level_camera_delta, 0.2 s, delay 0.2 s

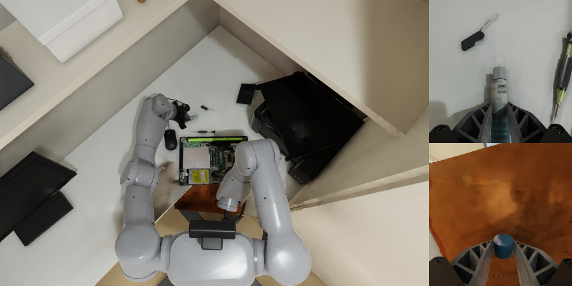R 84 1302 157, 5 99 16, -96 0 28, 19. L -122 1211 518, 45 87 18, 36 1 -93, 14. Camera 1232, 1 95 31, 100 -1 0

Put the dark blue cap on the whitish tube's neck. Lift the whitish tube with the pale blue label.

R498425497500501500481 L502456460507526495486
